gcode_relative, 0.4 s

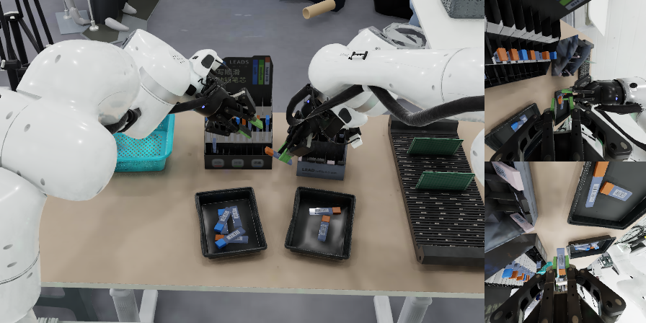R 552 -20 117, -7 52 -85, -100 -5 5, 15. L 576 57 172, 9 -74 -67, 1 -67 74, 27. Camera -405 53 968, 74 2 -68, 3 -100 0

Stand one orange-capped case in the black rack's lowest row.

T1 G91 G1 X10.6 Y6.4 Z2.4 A4.2 B2.0 C-4.7 S0.0
T2 G91 G1 X0.0 Y0.0 Z0.0 A0.0 B0.0 C0.0 S27.0
